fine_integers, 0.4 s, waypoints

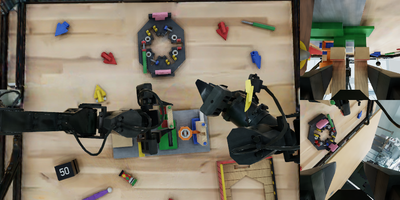R 65 -108 254, 60 61 -52, 6 61 79, 49. L -2 -34 80, 7 -87 -50, 100 9 0, 60. Camera 3 -4 870, 5 3 -100, 0 -100 -3
6489,-10754,25449,4400,23076,11019,4867,-248,-3355,7990,15003,16341,-8715,5993

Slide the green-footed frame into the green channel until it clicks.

6518,-10655,25429,4405,23069,11057,4948,-1448,-3550,7990,15074,16371,-8928,1858
